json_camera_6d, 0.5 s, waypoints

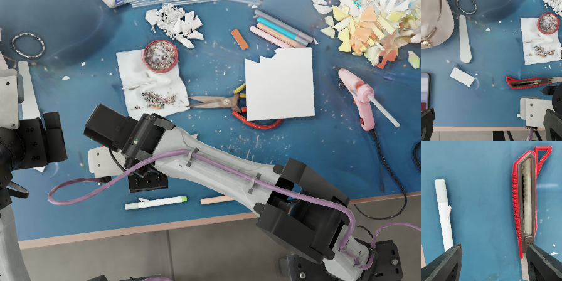R -125 49 984, -16 21 96, -14 -97 18, 52. L -274 -13 769, -5 -26 97, 99 -12 2, 90. Camera 1056, 0 -21 -98
{"right": {"position": [-0.125, 0.049, 0.984], "rotation": [-0.977, 0.105, -0.188, -0.140, -0.973, 0.184], "gripper": 0.052}, "left": {"position": [-0.274, -0.013, 0.769], "rotation": [-0.111, -0.959, -0.261, 0.993, -0.120, 0.018], "gripper": 0.090}}

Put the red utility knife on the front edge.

{"right": {"position": [-0.146, 0.001, 1.020], "rotation": [-0.966, 0.196, -0.169, -0.230, -0.950, 0.213], "gripper": 0.053}, "left": {"position": [-0.274, -0.013, 0.769], "rotation": [-0.111, -0.959, -0.261, 0.993, -0.120, 0.018], "gripper": 0.090}}
